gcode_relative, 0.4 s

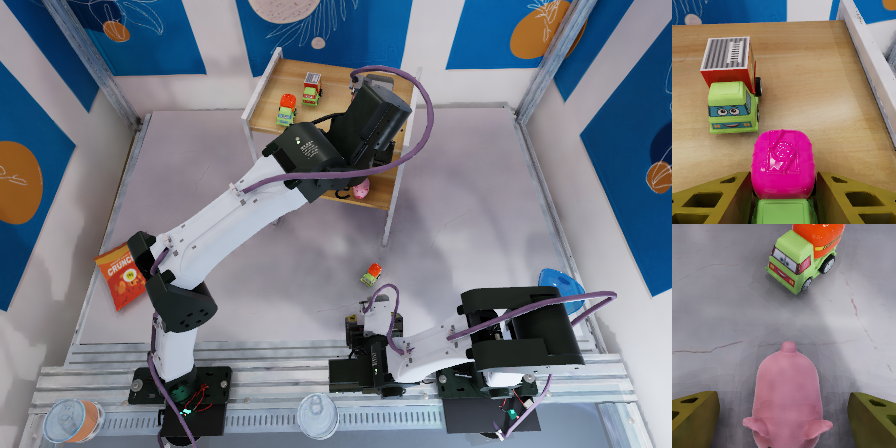R 127 -85 16, 78 4 -62, 6 -100 1, 64. L 357 -72 365, 83 -23 -51, -27 -96 -1, 30. Camera -110 -11 850, 50 0 -87, -2 -100 -1

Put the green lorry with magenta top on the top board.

T1 G91 G1 X-0.3 Y0.9 Z-0.1 A0.1 B0.1 C0.1 S58.5
T2 G91 G1 X-0.1 Y0.0 Z0.8 A-0.2 B0.1 C0.0 S57.6
